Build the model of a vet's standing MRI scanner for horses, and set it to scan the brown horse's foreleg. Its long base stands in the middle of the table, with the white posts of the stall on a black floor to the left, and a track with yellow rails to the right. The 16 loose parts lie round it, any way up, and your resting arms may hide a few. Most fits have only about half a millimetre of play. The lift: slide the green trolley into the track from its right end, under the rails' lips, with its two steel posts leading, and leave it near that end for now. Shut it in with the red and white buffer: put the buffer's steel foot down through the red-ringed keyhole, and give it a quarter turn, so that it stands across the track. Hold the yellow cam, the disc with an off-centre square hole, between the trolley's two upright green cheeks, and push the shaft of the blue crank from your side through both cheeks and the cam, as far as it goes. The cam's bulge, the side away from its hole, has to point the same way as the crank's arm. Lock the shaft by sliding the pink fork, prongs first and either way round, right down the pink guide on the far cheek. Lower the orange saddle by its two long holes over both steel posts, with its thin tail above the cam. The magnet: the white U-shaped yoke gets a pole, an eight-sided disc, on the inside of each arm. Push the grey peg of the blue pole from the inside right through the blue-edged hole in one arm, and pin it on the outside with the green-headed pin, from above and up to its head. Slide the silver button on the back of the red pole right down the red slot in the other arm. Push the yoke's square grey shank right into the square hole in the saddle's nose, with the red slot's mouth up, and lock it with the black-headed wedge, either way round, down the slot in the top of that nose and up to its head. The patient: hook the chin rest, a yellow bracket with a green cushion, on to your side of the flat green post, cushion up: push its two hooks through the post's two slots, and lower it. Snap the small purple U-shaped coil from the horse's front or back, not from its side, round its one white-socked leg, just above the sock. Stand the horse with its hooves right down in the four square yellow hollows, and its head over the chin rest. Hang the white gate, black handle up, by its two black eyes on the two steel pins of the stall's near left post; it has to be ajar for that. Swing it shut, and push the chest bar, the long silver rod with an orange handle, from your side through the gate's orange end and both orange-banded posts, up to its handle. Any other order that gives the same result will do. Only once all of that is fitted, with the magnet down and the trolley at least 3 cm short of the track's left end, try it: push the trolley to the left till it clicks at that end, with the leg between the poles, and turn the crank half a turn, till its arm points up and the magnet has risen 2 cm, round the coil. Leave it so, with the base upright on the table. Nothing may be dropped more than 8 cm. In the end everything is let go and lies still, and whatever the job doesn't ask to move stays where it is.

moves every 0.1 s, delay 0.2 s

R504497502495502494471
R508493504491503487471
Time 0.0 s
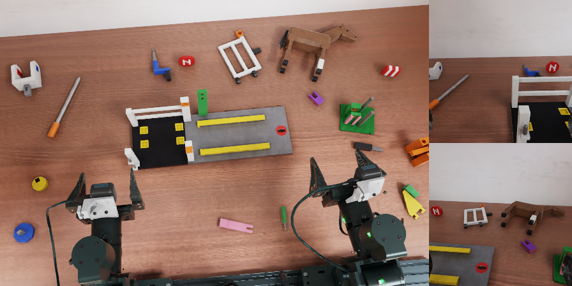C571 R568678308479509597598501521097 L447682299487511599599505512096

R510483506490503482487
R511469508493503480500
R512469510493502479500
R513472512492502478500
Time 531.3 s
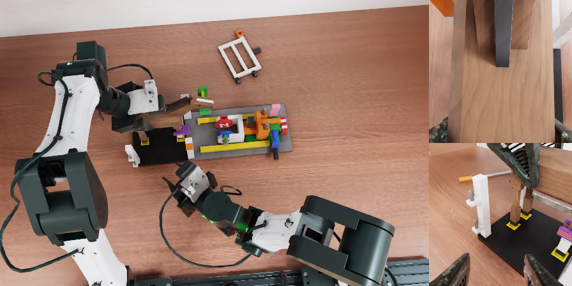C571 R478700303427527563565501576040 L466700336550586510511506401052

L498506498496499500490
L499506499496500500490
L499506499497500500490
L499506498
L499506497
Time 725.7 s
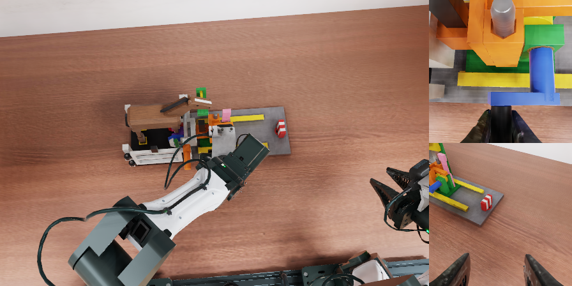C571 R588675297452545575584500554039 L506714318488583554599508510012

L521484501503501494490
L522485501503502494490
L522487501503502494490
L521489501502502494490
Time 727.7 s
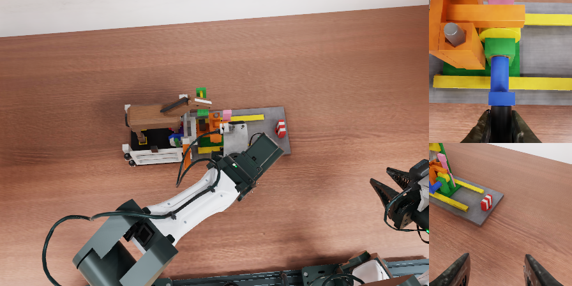C571 R588675297452545575584500554039 L514709319493582557600502510016

L494500502
L494500503
L494500502
L495500502
L496500501
L496500501
L496500501
L497500501
L497500501
L498500501
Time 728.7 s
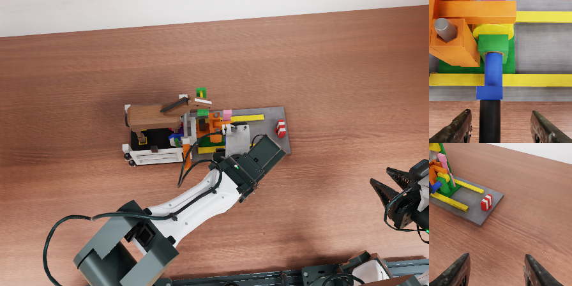C571 R588675297452545575584500554039 L515709318494582557600502508041

hold
hold
hold
L500491493
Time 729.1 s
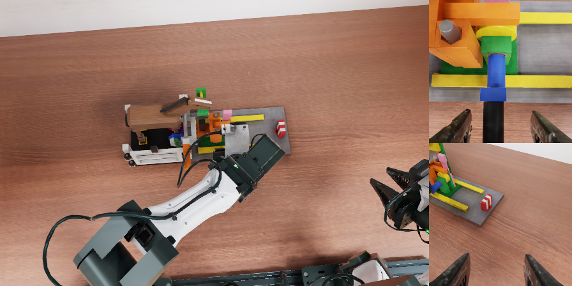C571 R588675297452545575584500554039 L514709318493582557600502509041

L500482487
L503472484
L509461484504499495500
L512466490505499493500
L510476496504498493500
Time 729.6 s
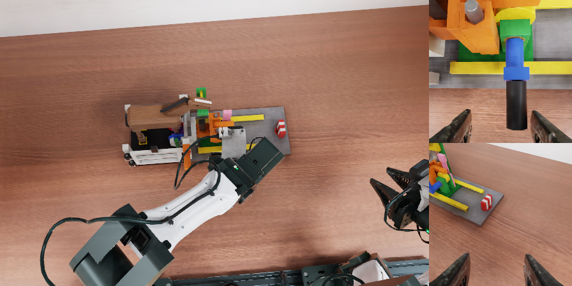C571 R588675297452545575584500554039 L511707314488584553599509508041

L506486499503498495500
L506489498503499496500
L507489499503499496500
L507489499502500496500
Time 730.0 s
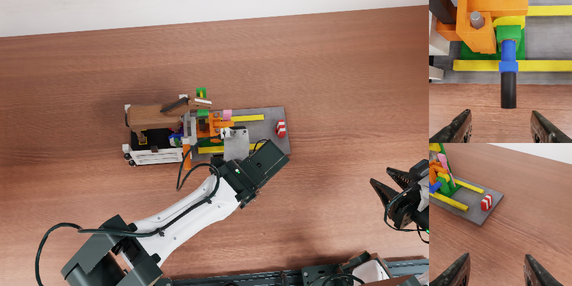C571 R588675297452545575584500554039 L512703313490583554599506509041

L506490499502500496500
L504493499501500497500
L503497499
hold
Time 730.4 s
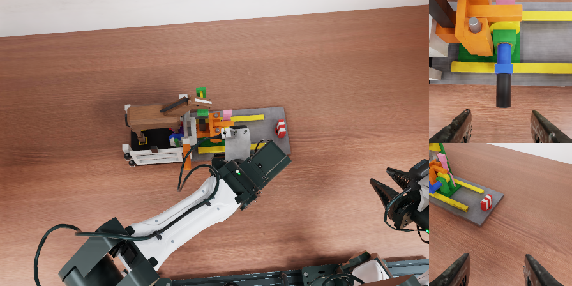C571 R588675297452545575584500554039 L513701313491582556599504510041

hold
hold
R499500505496498503460 L488492501498502500519
R498500509493496506460 L476484502495503500519
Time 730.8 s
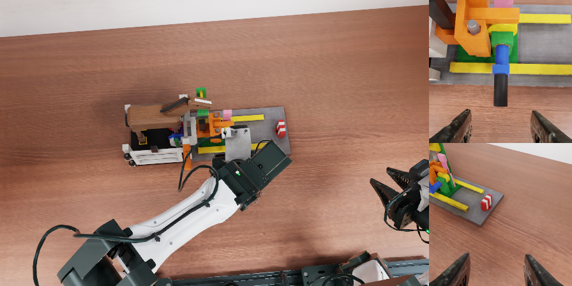C571 R588675297452545575584500554039 L514700313492582556599503510041

R498499512490494508486 L468477504494505499509
R501497511493496504500 L474483505495504500500
R501497512492496503500 L477485501495507500500
R499498515490495504500 L475484497493509500500
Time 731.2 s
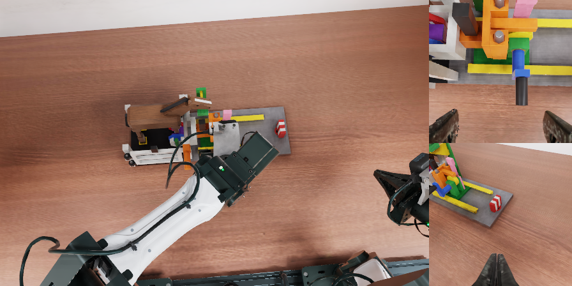C571 R587676299444546569581512558000 L505693313494584554599501510059

R499499518488494505500 L468479496493509499500
R497501519487494505500 L468477494495510498500
R496501519486495505500 L469478491495512497500
R496502520486495505500 L469481489494513497500
